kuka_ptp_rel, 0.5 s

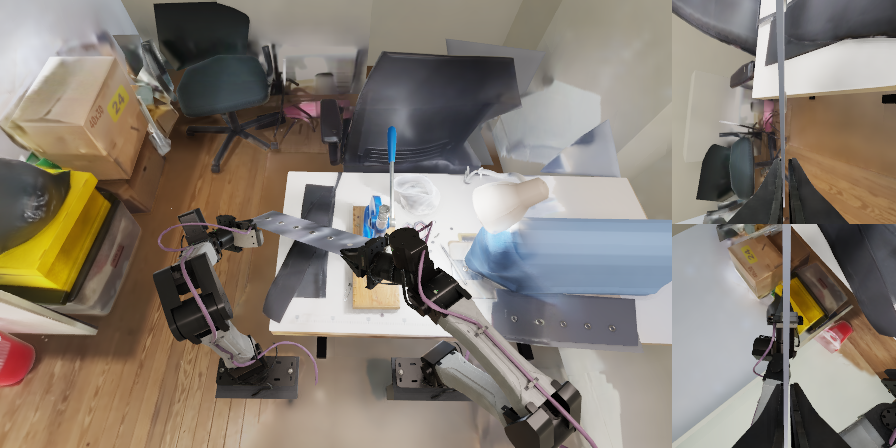R joints 34 55 46 -20 -22 108, 228 4 261, 45 77 -44, -62 -8 -78, 3. L joints 26 99 48 1 48 107, 397 285 96, 71 -47 -52, -62 -8 -78, 3. Camera -93 18 984, 48 1 -88, 1 -100 -1

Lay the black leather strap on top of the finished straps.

R: PTP_REL {A1 -23.28, A2 -5.99, A3 5.47, A4 -28.64, A5 -8.31, A6 -8.10}
R: GRIP(0.0)
L: PTP_REL {A1 -9.73, A2 -18.29, A3 -0.41, A4 -27.75, A5 -12.09, A6 -0.83}
L: GRIP(0.0)
